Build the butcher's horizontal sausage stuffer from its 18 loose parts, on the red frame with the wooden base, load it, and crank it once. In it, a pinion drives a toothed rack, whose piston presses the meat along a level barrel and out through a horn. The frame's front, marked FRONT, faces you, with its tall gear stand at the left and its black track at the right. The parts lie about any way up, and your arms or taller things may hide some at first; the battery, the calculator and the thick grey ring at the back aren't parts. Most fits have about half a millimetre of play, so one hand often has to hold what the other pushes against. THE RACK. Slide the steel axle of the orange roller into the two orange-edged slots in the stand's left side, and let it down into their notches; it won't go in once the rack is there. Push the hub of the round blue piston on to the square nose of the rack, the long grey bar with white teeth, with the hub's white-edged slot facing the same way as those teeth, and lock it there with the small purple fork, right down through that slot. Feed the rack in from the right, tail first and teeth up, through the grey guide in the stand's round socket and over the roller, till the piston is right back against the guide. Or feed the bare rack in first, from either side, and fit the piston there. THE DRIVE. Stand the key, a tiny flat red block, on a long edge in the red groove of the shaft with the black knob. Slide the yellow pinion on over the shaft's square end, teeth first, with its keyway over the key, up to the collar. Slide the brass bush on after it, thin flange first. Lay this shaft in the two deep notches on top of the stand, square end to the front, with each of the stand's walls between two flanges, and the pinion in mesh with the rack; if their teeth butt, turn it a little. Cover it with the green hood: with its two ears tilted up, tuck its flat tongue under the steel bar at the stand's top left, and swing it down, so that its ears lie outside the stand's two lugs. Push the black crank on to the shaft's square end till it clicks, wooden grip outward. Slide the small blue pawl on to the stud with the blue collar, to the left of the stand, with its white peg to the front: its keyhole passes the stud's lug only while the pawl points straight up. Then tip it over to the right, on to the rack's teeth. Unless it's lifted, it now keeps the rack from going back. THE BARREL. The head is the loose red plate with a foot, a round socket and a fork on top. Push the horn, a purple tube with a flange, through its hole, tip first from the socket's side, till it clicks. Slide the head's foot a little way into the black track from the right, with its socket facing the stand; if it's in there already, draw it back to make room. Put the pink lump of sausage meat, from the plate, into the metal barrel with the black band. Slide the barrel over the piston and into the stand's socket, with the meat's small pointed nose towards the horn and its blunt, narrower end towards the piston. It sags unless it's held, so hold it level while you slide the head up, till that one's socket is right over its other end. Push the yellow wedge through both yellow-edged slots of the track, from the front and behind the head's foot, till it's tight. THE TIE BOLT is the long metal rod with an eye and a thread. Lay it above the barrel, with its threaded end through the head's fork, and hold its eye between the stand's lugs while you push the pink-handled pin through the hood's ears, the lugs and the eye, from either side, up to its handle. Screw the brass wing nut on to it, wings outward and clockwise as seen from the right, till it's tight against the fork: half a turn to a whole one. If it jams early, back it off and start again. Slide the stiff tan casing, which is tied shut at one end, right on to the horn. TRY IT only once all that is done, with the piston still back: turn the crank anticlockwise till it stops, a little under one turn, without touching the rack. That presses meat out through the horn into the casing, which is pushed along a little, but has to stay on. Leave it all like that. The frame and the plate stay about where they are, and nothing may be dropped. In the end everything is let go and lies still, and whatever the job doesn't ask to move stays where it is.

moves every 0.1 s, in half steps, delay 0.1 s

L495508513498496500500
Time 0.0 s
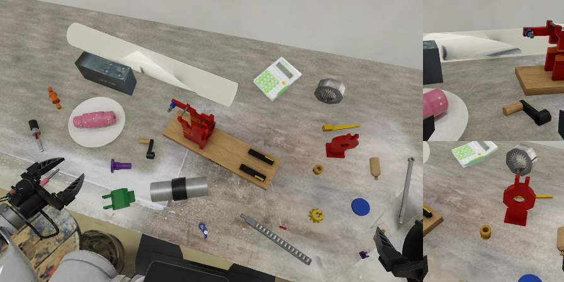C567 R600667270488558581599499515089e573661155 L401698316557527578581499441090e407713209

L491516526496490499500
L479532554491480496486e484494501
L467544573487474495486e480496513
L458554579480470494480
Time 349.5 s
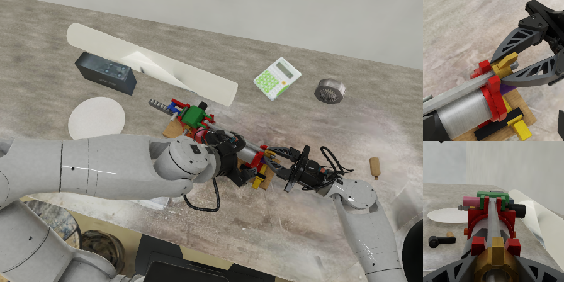C567 R539703327413501549549500587025e600686218 L520681317557574535553499415090e411600280

R500500500450502531490
R500500500449502530490
R500500500447500530490
R500500502447500530490
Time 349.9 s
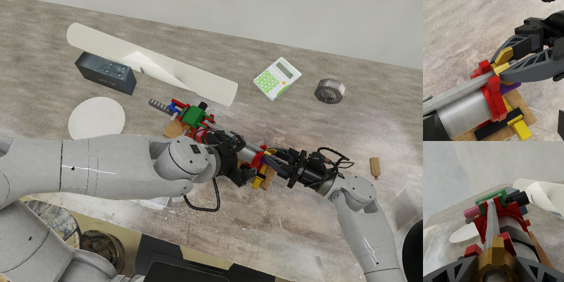C567 R538703327413501550545544578025e599687218 L520681317557574535553499415090e411600280

R500500502449502530490e492516500
R500500502449502530490e491518498
R502498502450502531490
R502500502449500530490
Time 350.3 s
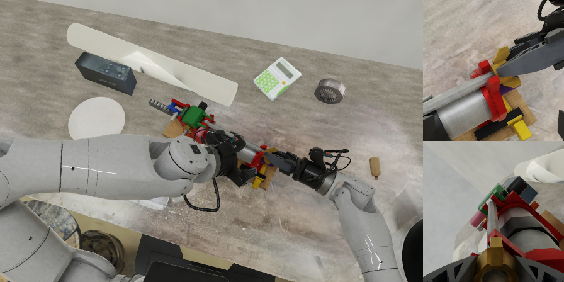C567 R538703327413501549531579553025e598688218 L520681317557574535553499415090e411600280

R502500502451500529490
R502500502465502520490
R502500502476502513490
R502502502489502506490
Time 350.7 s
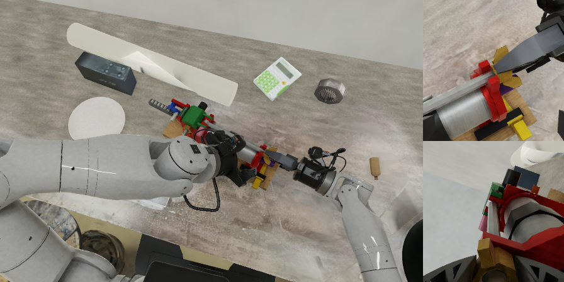C567 R538703326413501549515595526026e598689218 L520681317557574535553499415090e411600280

R505502503
R505502503
R505502503
R505502503
R505502503
R502502502
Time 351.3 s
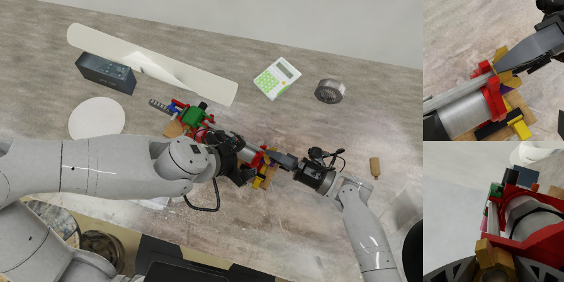C567 R538703326413500549514596524026e598689218 L520681317557574535553499415090e411600280

R502502502
R502500502
R502500502
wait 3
R502500502500500500517
R502500502500500500517
R502502502500500500514
hold
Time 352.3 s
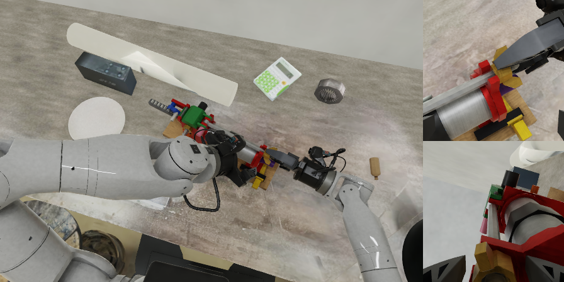C567 R538703327413500550514596524041e598689218 L520681317557574535553499415090e411600280

hold
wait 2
R514500489
R529500481
R555510478499506494500
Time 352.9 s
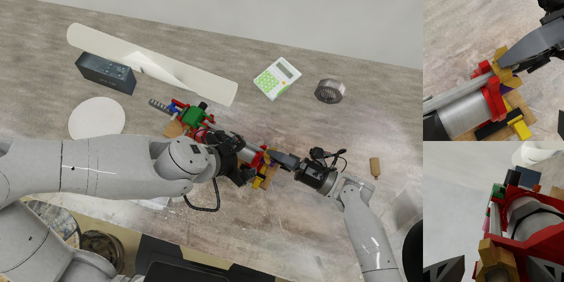C567 R540702326413499549513596524041e599688217 L520681317557574535553499415090e411600280

R569518477502510489500
R593532484505518474500
R609542491504526464500e524426458
R619540490504528460500
